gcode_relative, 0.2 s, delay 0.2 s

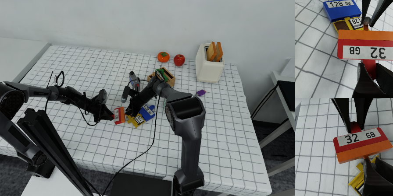R 282 -9 77, -16 57 -80, 99 6 -16, 11. L 251 75 60, 6 -70 -71, -93 -31 22, 20. Camera -158 -172 766, 61 9 -78, 16 -99 1

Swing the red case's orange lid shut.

T1 G91 G1 X-0.5 Y-3.9 Z1.3 A0.0 B-0.2 C-0.9 S0.0
T2 G91 G1 X1.2 Y0.1 Z-0.3 A0.0 B0.0 C0.0 S0.0
